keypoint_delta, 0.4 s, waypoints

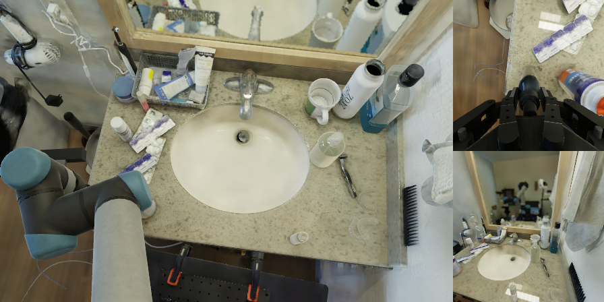R -353 878 156, 0 100 0, 100 0 6, 34. Camera 1014, 0 95 30, 100 0 0

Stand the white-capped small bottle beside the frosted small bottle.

R500489499480499501520499503
